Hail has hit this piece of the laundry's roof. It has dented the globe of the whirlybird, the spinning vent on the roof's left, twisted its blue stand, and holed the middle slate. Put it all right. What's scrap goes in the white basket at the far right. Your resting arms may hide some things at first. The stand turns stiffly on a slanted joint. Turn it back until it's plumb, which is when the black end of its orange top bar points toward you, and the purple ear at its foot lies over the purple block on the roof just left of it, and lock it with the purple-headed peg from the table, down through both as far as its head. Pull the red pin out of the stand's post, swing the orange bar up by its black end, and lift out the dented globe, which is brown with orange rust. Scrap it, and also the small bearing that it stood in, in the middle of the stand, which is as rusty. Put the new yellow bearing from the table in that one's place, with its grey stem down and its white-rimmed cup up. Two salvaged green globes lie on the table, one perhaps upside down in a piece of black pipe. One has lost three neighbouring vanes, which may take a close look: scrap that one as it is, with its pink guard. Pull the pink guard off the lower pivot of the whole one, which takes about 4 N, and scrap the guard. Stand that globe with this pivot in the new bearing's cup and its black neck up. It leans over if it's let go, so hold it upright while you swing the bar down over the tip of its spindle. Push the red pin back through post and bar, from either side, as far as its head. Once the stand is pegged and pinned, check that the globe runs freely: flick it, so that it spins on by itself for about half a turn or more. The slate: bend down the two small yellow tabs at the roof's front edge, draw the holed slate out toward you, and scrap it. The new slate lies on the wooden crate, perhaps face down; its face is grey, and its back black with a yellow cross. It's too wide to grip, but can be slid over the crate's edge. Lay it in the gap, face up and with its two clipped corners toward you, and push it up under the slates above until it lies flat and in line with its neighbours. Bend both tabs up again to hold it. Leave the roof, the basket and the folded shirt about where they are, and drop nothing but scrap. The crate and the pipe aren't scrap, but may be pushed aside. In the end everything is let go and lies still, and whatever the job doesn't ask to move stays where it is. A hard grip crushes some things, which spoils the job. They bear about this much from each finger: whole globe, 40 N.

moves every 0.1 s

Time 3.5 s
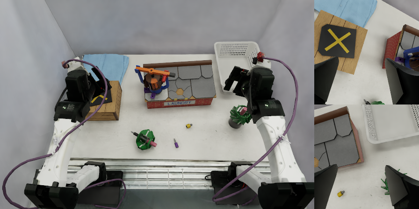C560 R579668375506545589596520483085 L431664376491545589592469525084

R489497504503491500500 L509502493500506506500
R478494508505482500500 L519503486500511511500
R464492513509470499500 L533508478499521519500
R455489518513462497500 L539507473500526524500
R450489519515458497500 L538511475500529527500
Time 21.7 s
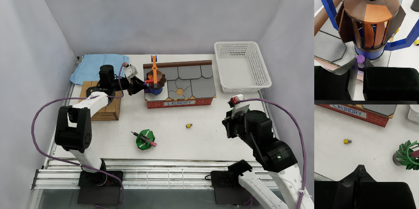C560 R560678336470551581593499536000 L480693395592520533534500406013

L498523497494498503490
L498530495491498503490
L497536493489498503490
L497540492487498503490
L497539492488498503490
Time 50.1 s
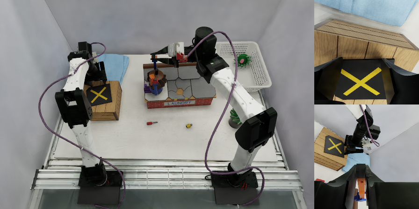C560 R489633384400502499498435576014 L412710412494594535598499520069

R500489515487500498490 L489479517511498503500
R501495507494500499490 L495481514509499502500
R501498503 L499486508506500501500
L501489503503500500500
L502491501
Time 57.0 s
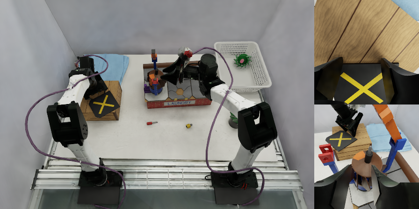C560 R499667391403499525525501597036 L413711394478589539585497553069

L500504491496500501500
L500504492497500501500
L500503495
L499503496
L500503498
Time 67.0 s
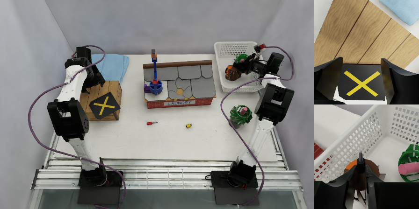C560 R603709439434517573575523562014 L411703398477591536584500555069

R500497500
R500498500
R500498500
R500498500
R500498500
R500498500
R500498500
R500498500
R500498500500500500524
R500498500500500500524
R500498500500500500521
hold
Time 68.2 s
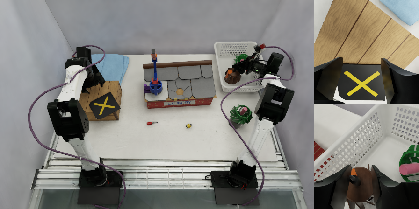C560 R603709439433516573574523563036 L411703398477591536584500555069

hold
R501498501
R501498501
R500487490501499499500
R499475479503497498500
R476466466506492497500
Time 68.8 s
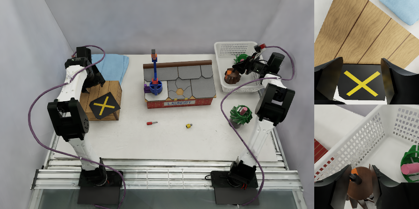C560 R602706437433516572574522564036 L411703398477591536584500555069

R454459457509488496500
R433465454508486497500
R420472458507485498500
R412482461504485500500
R414489462501487501500
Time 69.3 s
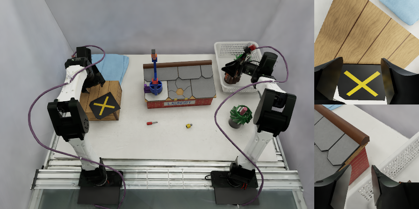C560 R577692420422513561563515576036 L411703398477591536584500555069

R419493462498490502500
R423493463497493502500
R424493466497496501500
R424494468497498501500
R424496471498500499500
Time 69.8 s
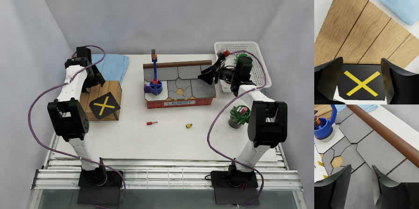C560 R546687405414513549551516584036 L411703398477591536584500555069

R424499473499501498500
R424500476503502496500
R424501479506502494500
R429503485508503493500
R434504491510503492500
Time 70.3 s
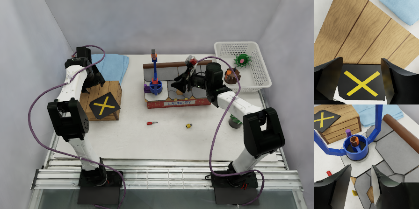C560 R509684390410515541543509590036 L411703398477591536584500555069

R451505500508503494500
R463503508507503496500
R481505515504504497500
R492512517501505497500
R497515514500505497500
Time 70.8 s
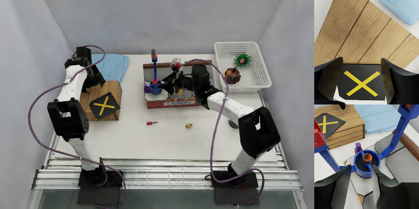C560 R498682389410515542542501591036 L411703398477591536584500555069

R497514511499503498500
R497513510499503498500
R496513509499502498500
R497512508
R497506505
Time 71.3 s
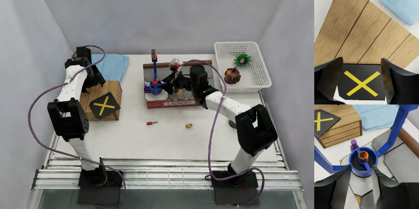C560 R498685391412518543544501590036 L411703398477591536584500555069

R498500502
R499495501
R499496500
R500497500
hold
R500498499
R500498499
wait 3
R492502504
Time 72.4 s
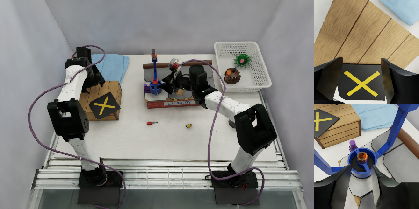C560 R497685392412518544545501589036 L411703398477591536584500555069

R484505510501501501500
R480507511
R481512511
R488514508
R491512508
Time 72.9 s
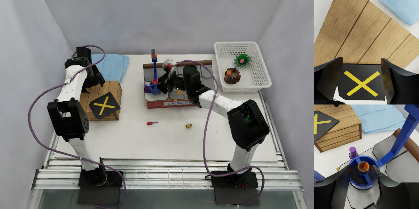C560 R491688394411517543544499590036 L411703398477591536584500555069

R495508507
R496505505
R498503503
R499502503
R499502502
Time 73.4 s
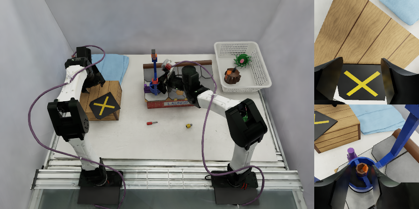C560 R490689395412516544545498590036 L411703398477591536584500555069

R499503502
R499503502498500500473
R499503501498500500473
R500503500498500500481
R500503500498500500490
